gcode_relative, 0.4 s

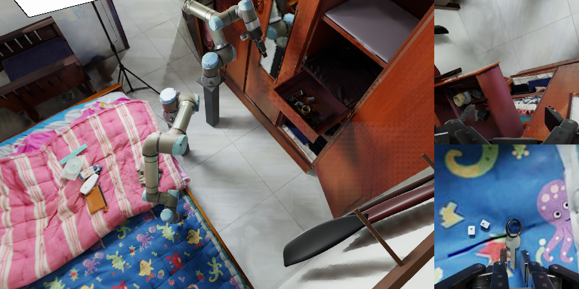R 514 -681 -79, 5 21 -98, 45 87 21, 20. L 366 286 639, 58 -4 -82, -67 55 -50, 88. Camera 976 -817 1888, -30 33 -89, 75 66 -1

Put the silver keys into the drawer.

T1 G91 G1 X0.2 Y-0.3 Z-0.1 A0.0 B0.0 C0.0 S19.6
T2 G91 G1 X0.0 Y0.0 Z0.0 A0.0 B0.0 C0.0 S87.4
